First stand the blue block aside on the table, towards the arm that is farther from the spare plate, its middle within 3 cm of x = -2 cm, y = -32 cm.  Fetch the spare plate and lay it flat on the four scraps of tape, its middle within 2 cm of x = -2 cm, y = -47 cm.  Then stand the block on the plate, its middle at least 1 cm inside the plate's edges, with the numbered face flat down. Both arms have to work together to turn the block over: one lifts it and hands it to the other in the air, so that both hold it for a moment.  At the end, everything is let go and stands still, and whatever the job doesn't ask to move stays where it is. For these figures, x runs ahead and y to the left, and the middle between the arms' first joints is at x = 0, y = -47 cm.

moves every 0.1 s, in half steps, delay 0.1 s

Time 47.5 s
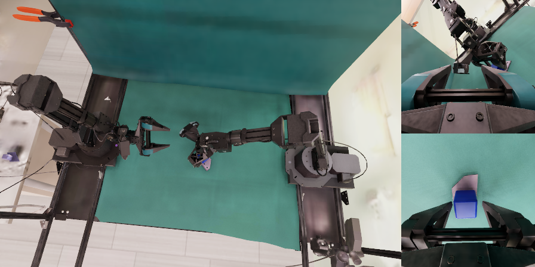C568 R510751321503600500576498565060 L474711328600499492495570429060

R501426491 L498506499
R509438493 L498506499
R514444492 L500504500
R517446491 L500506500
R519454492 L500504500
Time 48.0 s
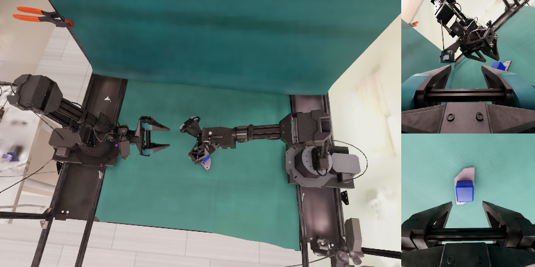C568 R511739320502600500576498565060 L474711328600499493495570429060

R518462494 L498504499
R516468493 L498506499
R517472491 L500506500
R516472493 L498506499
R516472493 L500506500
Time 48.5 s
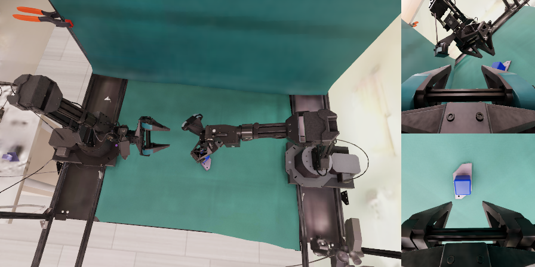C568 R513734320501600501576499565060 L474711328600499493495570429060

R514472492 L500506500
R511478493 L500506500
R510484495 L500506500
R509488493 L500506500
R509488493 L499506502
